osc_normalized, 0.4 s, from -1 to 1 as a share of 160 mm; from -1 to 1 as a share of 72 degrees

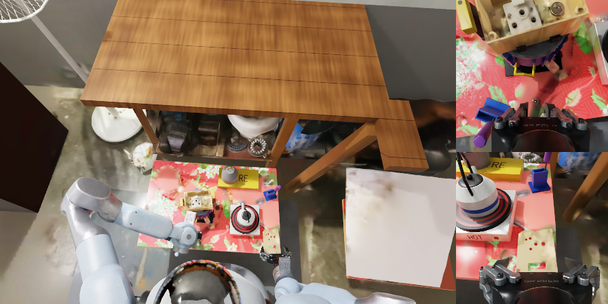R 257 -263 31, 64 5 -76, 8 -100 0, 99. L 279 109 76, 18 -2 -98, -15 -99 0, 31. Camera 75 -31 1362, 45 1 -89, 6 -100 2

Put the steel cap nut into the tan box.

[-0.001, 0.002, 0.000, 0.000, 0.000, 0.000, -0.94, -0.011, 0.001, -0.145, 0.001, 0.003, 0.002, 0.40]
